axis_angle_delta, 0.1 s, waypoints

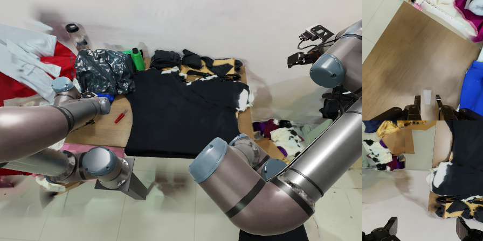R 371 -405 428, 48 0 -88, -1 100 -1, 87. L 272 541 30, 0 0 -100, 85 53 0, 24. Camera -197 22 961, 48 2 -88, 7 -100 2

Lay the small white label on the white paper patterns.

left position: 0.0 0.0 -0.6; rotation: 0.01 0.05 1.00 0.7; gripper: 2.4
